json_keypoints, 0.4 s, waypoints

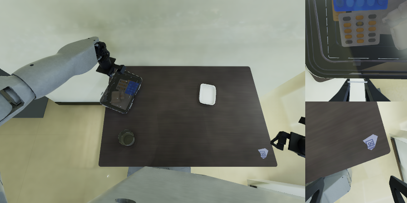R 279 -448 205, 9 -2 -100, -25 -97 0, 89. L 579 361 86, -2 -5 -100, -98 21 1, 20. Base. Head 8 69. Camera 153 67 826, 37 5 -93, 13 -99 0
{"right": {"points": [268.3, -445.6, 324.8, 292.4, -395.6, 205.2, 264.9, -500.9, 205.2]}, "left": {"points": [582.1, 367.3, 206.0, 559.8, 365.3, 86.5, 598.7, 356.9, 86.0]}, "base": [0.0, 0.0, 0.000], "head": [0.136, 1.197]}

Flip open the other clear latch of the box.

{"right": {"points": [268.2, -445.5, 324.7, 292.4, -395.7, 205.1, 264.9, -500.9, 205.2]}, "left": {"points": [570.6, 327.3, 249.1, 559.0, 356.6, 132.1, 591.8, 349.7, 131.9]}}
